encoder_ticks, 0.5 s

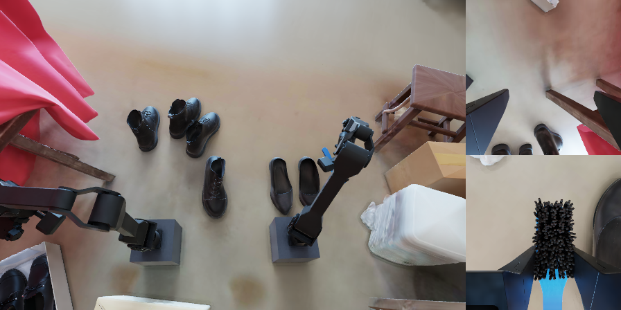R joints -32 128 81 -55 16 133, 268 -476 110, -31 -13 -94, -29 96 -4, 28. L joints 83 85 78 -71 10 -67, 68 540 326, 19 17 -97, 50 83 25, 86. Camera -154 -18 1085, 46 -2 -89, -2 -100 1
1680,3505,2972,1422,2234,3563,28,2991,3016,2933,1239,2162,1291,86

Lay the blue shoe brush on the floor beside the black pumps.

1577,3494,2907,1447,2252,3660,0,2991,3016,2933,1239,2162,1291,86
